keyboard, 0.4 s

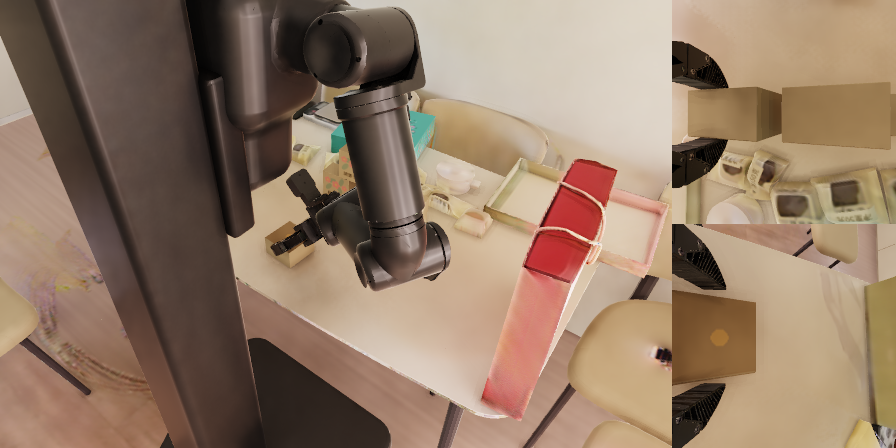R -119 863 960, -52 71 47, 68 0 74, 99. L 160 735 1096, 21 97 -13, 55 0 83, 51. Camera 905, 0 65 76, 100 0 0

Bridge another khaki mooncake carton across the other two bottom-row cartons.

R> a5 f6 w4 x10 L> a1 f7 z15
